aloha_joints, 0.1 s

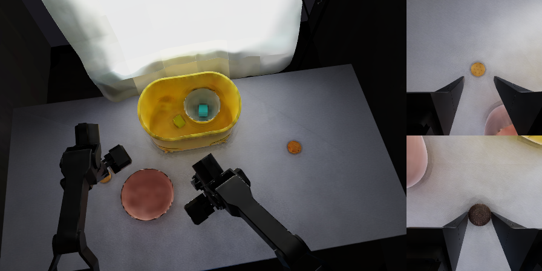R joints 29 116 85 -45 1 0, 380 -38 36, 22 11 -97, 49 -87 1, 41. L joints 1 126 108 -60 -6 -27, 478 278 62, 21 11 -97, 48 -88 0, 56. Camera 149 20 996, 41 -5 -91, -12 -99 0
[0.020, 2.204, 1.888, -1.039, -0.108, -0.465, 0.65, 0.507, 2.017, 1.489, -0.790, 0.009, 0.003, 0.47]

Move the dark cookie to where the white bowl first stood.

[0.020, 2.204, 1.888, -1.039, -0.108, -0.465, 0.65, 0.509, 2.036, 1.450, -0.733, 0.012, 0.008, 0.42]
